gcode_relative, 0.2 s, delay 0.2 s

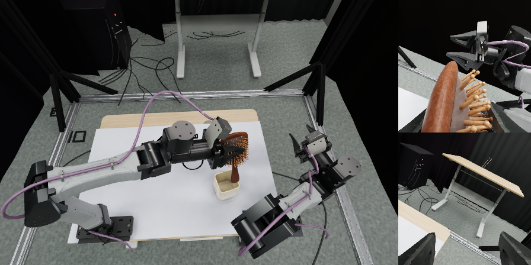R 231 -393 256, 96 28 1, 25 -87 42, 55. L 151 -153 337, 19 -96 -21, -93 -24 27, 40. Camera -141 -41 887, 53 -1 -85, -5 -100 -1

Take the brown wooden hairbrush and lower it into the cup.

T1 G91 G1 X0.6 Y-0.4 Z-0.3 A0.0 B0.0 C0.0 S55.3
T2 G91 G1 X0.7 Y0.9 Z0.3 A-0.3 B-0.1 C-0.2 S0.0
